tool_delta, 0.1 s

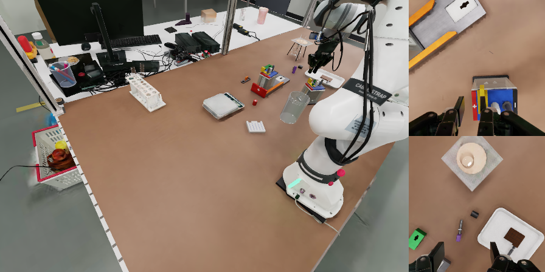R 766 361 1340, 0 100 0, 99 0 -17, 66. L 629 492 950, -2 100 2, 98 2 19, 26. Camera 672, 6 75 66, 100 -8 0

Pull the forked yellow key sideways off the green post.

R500500500500500500501 L497517513497498497501
